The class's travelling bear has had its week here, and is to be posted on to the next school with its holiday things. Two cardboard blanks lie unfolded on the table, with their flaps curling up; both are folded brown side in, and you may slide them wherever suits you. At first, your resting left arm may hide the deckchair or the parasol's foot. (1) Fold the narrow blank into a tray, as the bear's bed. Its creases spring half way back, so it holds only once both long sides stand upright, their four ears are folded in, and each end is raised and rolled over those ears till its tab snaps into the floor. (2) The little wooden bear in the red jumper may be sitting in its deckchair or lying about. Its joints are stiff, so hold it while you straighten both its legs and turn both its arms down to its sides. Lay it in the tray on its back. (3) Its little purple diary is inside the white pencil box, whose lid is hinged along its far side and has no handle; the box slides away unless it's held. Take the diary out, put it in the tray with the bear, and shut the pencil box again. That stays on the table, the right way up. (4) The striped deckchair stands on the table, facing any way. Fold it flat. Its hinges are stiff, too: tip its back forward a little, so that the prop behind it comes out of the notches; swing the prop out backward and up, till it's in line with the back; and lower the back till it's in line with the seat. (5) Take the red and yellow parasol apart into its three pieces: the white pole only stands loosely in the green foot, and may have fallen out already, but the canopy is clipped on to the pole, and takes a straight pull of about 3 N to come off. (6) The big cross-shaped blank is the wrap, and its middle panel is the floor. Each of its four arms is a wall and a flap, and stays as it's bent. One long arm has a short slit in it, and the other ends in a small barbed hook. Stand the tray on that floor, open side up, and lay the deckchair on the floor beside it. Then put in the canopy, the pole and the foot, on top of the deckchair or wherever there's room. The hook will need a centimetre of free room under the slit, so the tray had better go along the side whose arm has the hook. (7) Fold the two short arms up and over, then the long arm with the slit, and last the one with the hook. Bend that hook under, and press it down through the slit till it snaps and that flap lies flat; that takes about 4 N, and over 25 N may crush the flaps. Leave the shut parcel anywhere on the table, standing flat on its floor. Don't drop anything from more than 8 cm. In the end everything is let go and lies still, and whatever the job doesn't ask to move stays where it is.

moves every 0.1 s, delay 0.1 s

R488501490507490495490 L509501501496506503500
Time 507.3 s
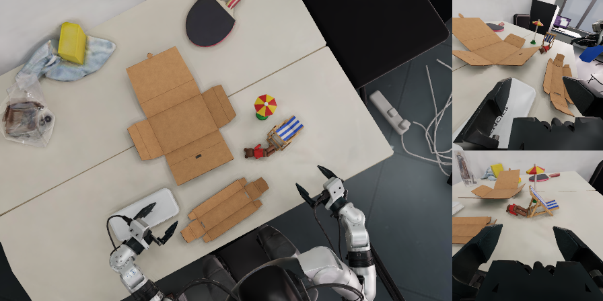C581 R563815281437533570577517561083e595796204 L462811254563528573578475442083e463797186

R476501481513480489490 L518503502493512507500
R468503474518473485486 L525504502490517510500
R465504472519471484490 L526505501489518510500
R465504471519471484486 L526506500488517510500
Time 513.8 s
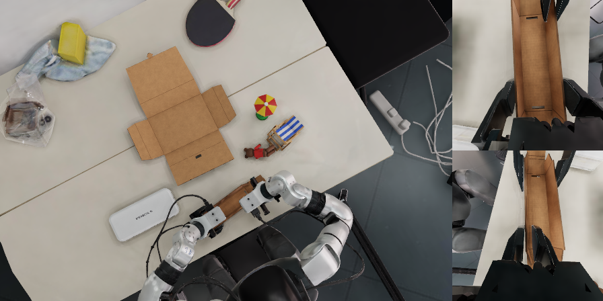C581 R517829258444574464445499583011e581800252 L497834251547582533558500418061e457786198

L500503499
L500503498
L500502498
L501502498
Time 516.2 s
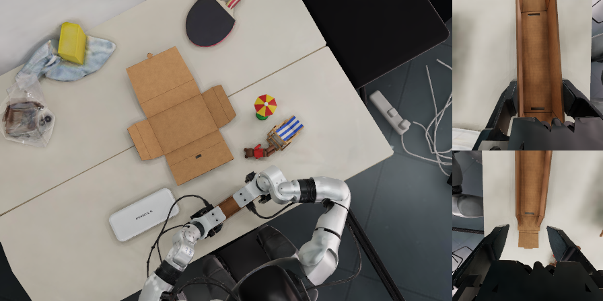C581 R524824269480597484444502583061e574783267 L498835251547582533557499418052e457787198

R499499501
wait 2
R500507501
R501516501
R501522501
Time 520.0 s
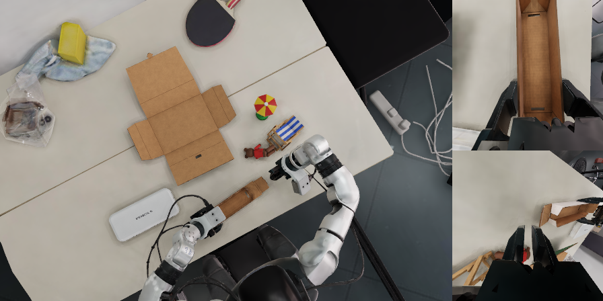C581 R539830281454583469431445454011e579778266 L497835251547582533557500418051e457787198

R489511490
R478502482
R474499480
R470490479
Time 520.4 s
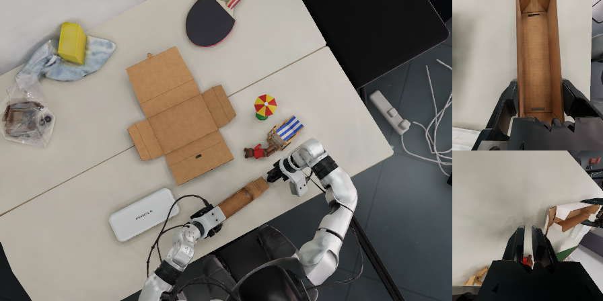C581 R536833278454583468431445453011e578780266 L497835251547582533557500418051e457787198

R468483478e499493502
R472480481500500498500e499484505
R482485483502501493500
R488493485505501487513
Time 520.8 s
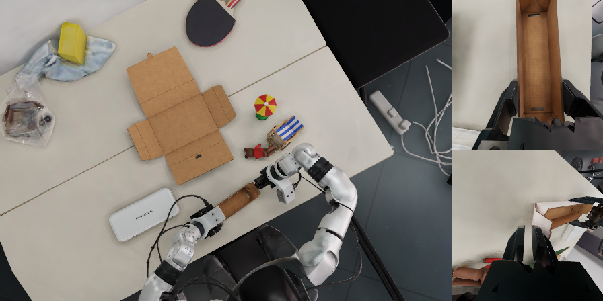C581 R526828273458586473429450450010e577778267 L497835251547582533557500418051e457787198

R490497487508501483513
R492500488510501480518
R493502487510502479512
R497502490505502486506
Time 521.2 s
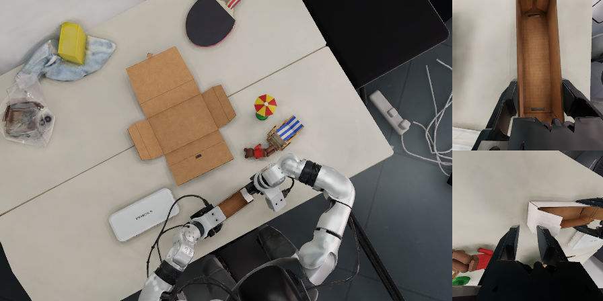C581 R522826271475596485422471444030e574774269 L497835251547582533557500418051e457787198

R500502493500501493500
R502503496498501498500
R501502497
R501501497
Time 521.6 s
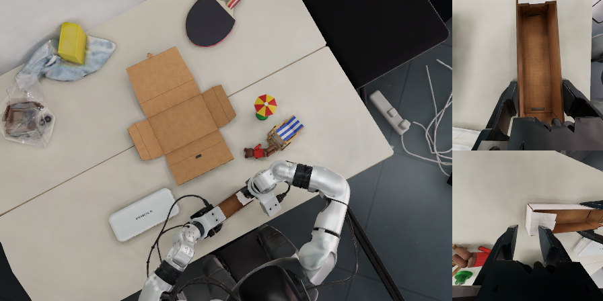C581 R522827269483598489419479445033e571774270 L497835251547582533557500418051e457787198

R501501498
R501501498
R501501498
hold
hold
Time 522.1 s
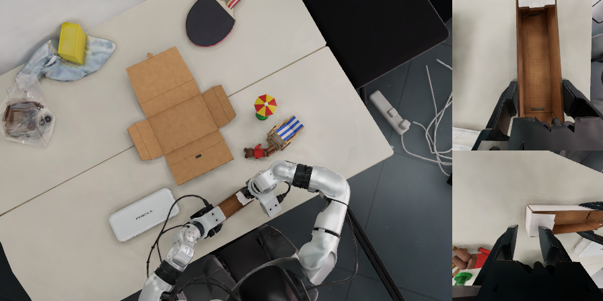C581 R522827269483598488419479445033e571774270 L497835251547582533557500418051e457787198

hold
hold
R498503499507500490500
R495507497514500480500
R494509496511500484500
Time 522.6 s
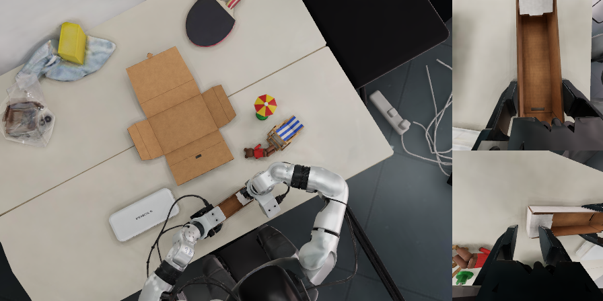C581 R520828268493600494419491442033e569775270 L497835251547582533557500418051e457787198

R498510499506502492500
R500510502503502497496
R498511501e494498501
R499507502501500500491e496495501
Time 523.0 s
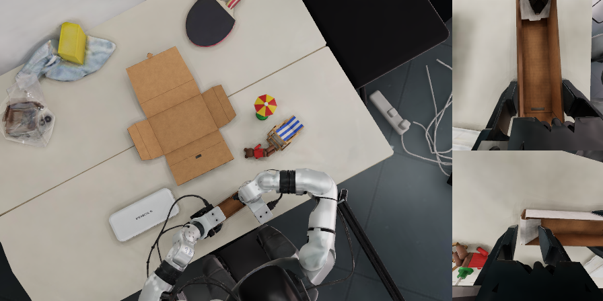C581 R520832266501600498417499444030e563776271 L497835251547582533557500418051e457787198

R500504503501500500492
R501502504501500500489
R501500505502500500493
R501500505502500500490
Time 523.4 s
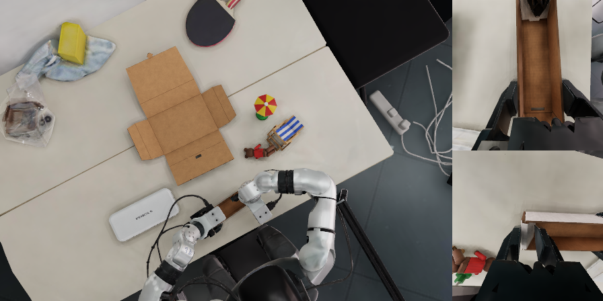C581 R520833266501600498417499444019e562775271 L497835251547582533557500418051e457787198

R501500505502500501493
R501500505502500501492
R501500505502500501495
R501500504
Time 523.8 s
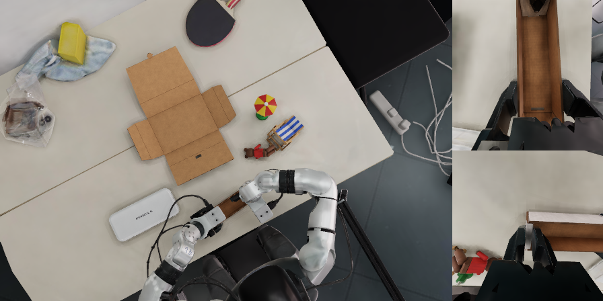C581 R521833267501600498418499443009e563775271 L497835251547582533557500418051e457787198

R500500504e499495501
R500499503e499495501
R501500503
R500500503
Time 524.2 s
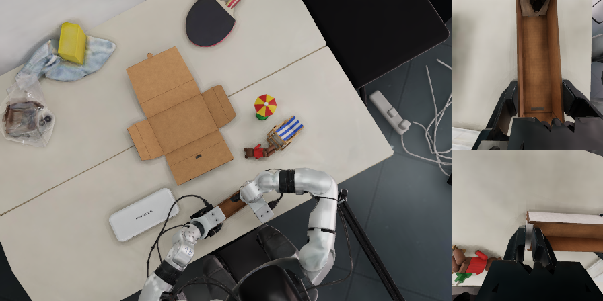C581 R521833267500600498418499443009e563774271 L497835251547582533557500418051e457787198

R500500503
R500499503
R500499502
R500500502
R500500502
R500500502
hold
L500500500500500500513
L500500500500500500513
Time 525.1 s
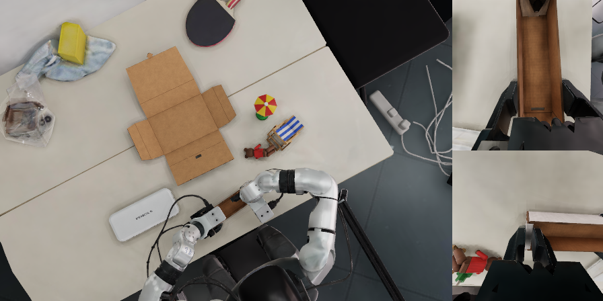C581 R521833268500600499417499443009e563774272 L497835251547582533557500418056e457787198

L500500500500500500508
R499500498
R499500498
R499500498
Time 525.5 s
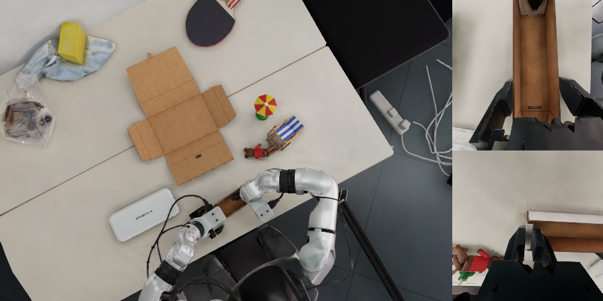C581 R521833268500600500417500444009e563774272 L497835251547582533557500418064e457786198

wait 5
L496490497497500505500
L492481495494500509500
L488476490492499511500
L484479486491499511500
L481484484491499510500
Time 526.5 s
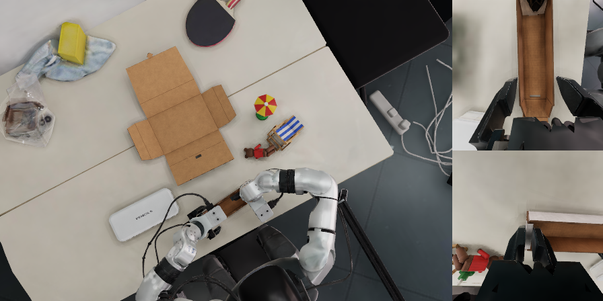C581 R521833268500600500417500444009e563774272 L494829250538588528557501418064e456782201

L482489485492499509500
L485493487494498507500
L491496492496499504500
L492498493497499503500
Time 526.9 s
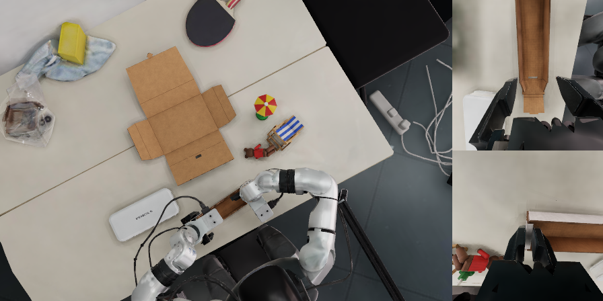C581 R521833268500600500417500444009e563774272 L489825245529593521557500418064e455776202

L492498494497499503500
L491499494497499504500
L492499494497500504500
L491499494497500504500
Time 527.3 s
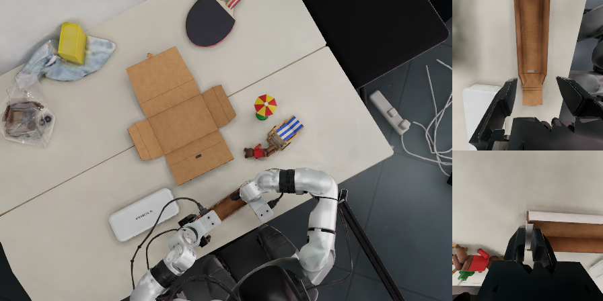C581 R521833268500600500417500444009e563774272 L487824243525595518558500418064e454775201

L491499494497499504500
L492499496498499503500
L494500498
L496500500e499493499
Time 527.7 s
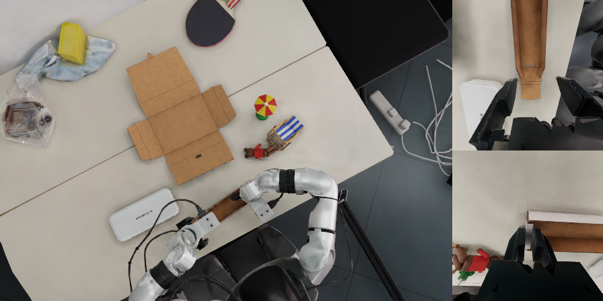C581 R521833268500600500417500444009e563774272 L485824241522596514558498418064e454773201

L497500502e499494500
hold
hold
L498500501
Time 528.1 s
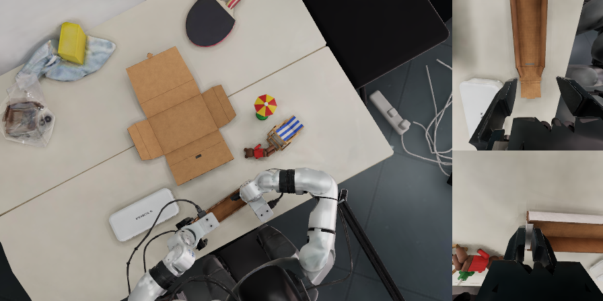C581 R521833268500600500417500444009e563774272 L484824241522597514557499418064e454771201

hold
hold
hold
hold
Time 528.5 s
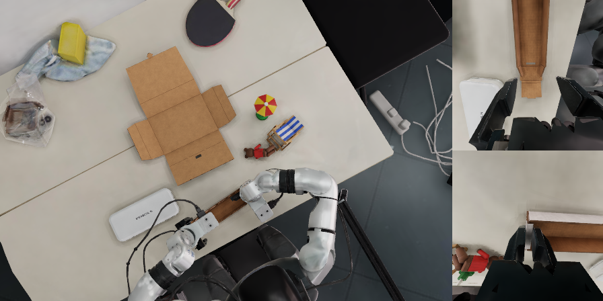C581 R521833268500600500417500444009e563774272 L484824241522597514558499418064e454771201

hold
L499508502
L497516503
L496522505500500501494
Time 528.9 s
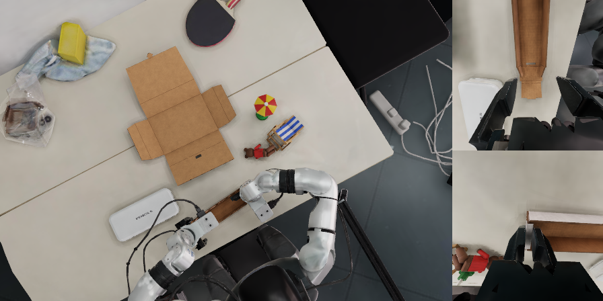C581 R521833268500600500417500444009e563774272 L484826241522597513558498419064e454772201

L496523506501500501494
L498515505501501501485
L499507503501501501487
L501502502501501500481
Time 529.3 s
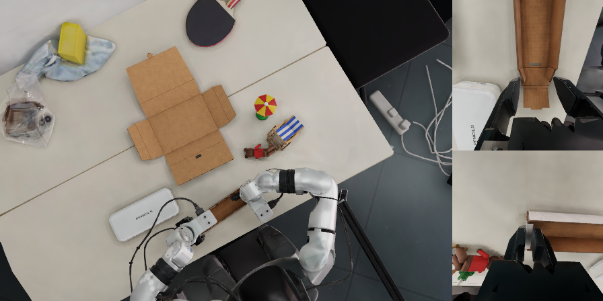C581 R521833268500600500417500444009e563774272 L483832242522597514558498419048e454775201

L502501502501501500487
L502501502501500500484
L503502503501500500489
L504502503500500500485
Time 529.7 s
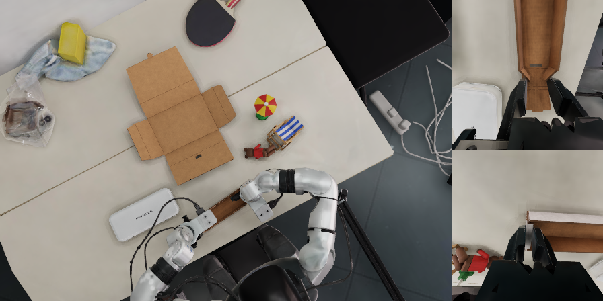C581 R521833268500600500417500444009e563774272 L483832243522597514558499419029e455775201

L505501503500501500490
L506500504500501500492
L508499506
L507499505
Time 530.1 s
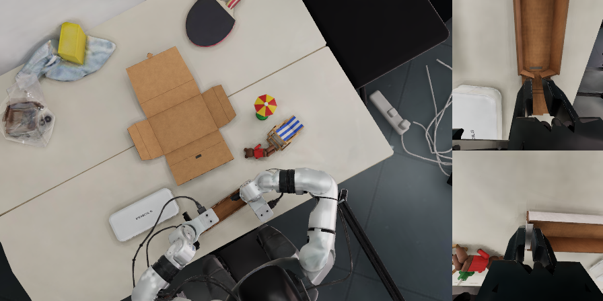C581 R521833268500600500417500444009e563774272 L484833244521597513558499419015e455776203

L504499503
L495486497
L488473492
L489473491505518502500
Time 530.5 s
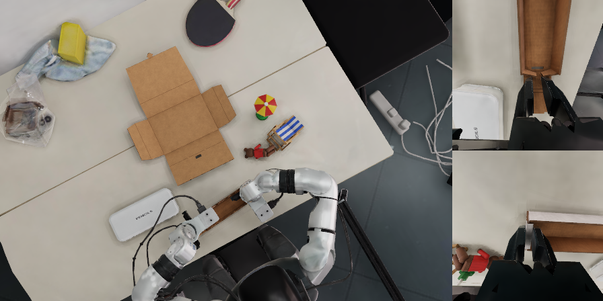C581 R521833268500600500417500444009e563774272 L482830244520597514559500419015e455775202

L496482492508537504500
L496491493510549507495
L496495491509552507495
L493497490510552508500
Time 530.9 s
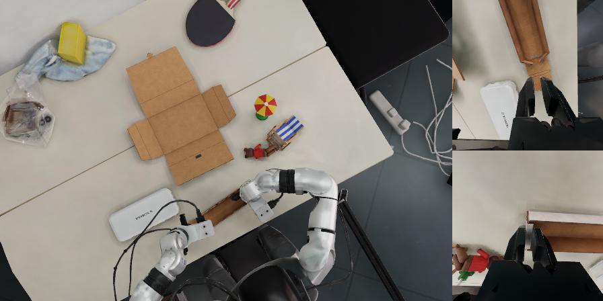C581 R521833268500600500417500444009e563774272 L479823240521597515516512402010e453765194

L490497490510552508500
L491498489510552508500
L490499489509552508500
L489500488509551508500
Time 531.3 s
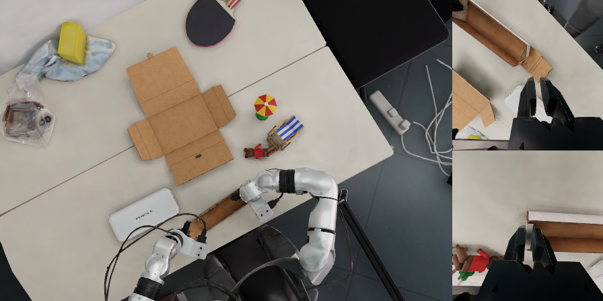C581 R521833268500600500417500444009e563774272 L475821238521597516462523410010e453763189

L488500488510551508500
L485505487511533501500
L481510485511515493500
L482517486510504487500
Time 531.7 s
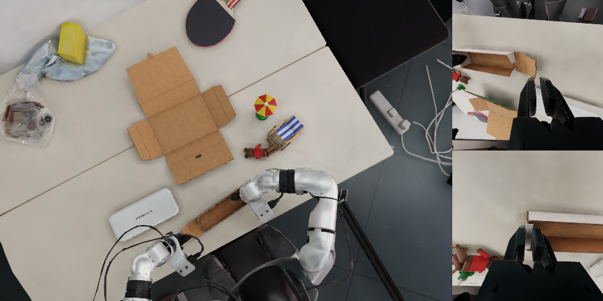C581 R521833268500600500417500444009e563774272 L471823234525595517424530443010e453763187

L485519490511502486500
L491523496511501486500
L495525499511500486500
L506516507507500492500e500520502
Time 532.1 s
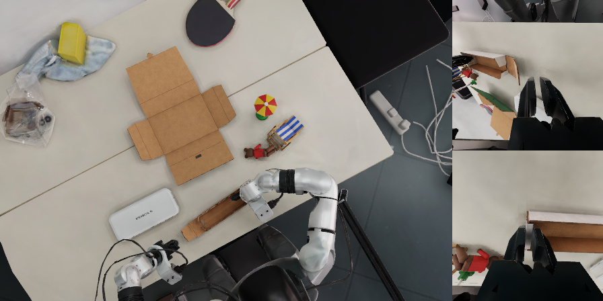C581 R521833268500600500417500444009e563774272 L467832231545584529432554451010e453767185

L513507513504500498500e500514502
L521497521
L526496522
L529491521
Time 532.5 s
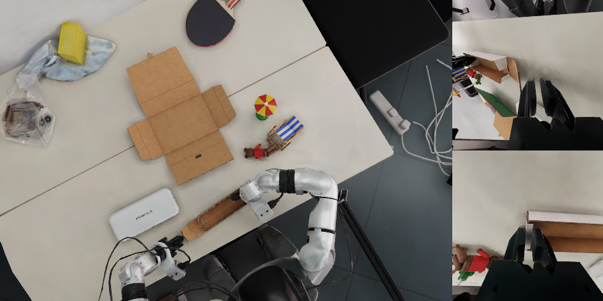C581 R521833268500600500417500444009e563774272 L471834235546583531432555453010e453772186

L531486522
L526483517497499502505
L520485511494499506505
L515491506490499511513
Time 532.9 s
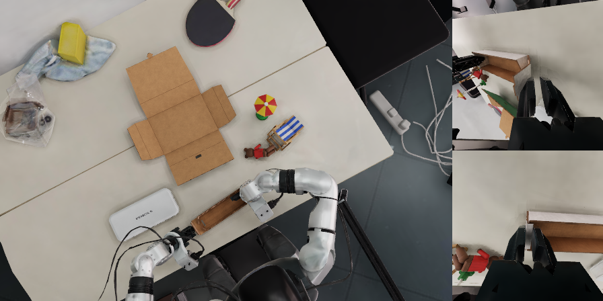C581 R521833268500600500417500444009e563774272 L479829241542585530429552452012e453772189

L514496505487499515511
L513499504485499517516
L511501502484498518511
L509501501490498511506
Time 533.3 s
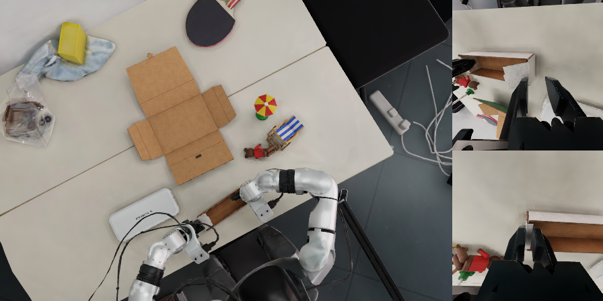C581 R521833268500600500417500444009e563774272 L484827245521596516420526446032e453772197

L504502497494498505500
L500502496497499501500
L502500498
L503500499
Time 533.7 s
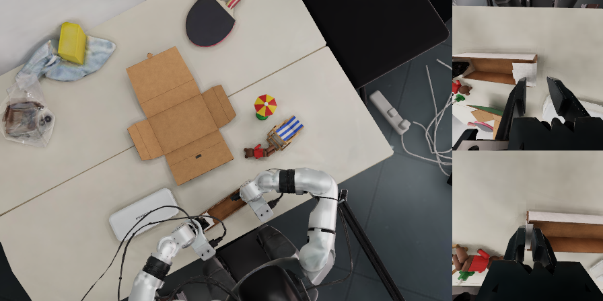C581 R521833268500600500417500444009e563774272 L484827245516598512420520443033e454772201

L503500499
L502500499
hold
L503503501493500509500
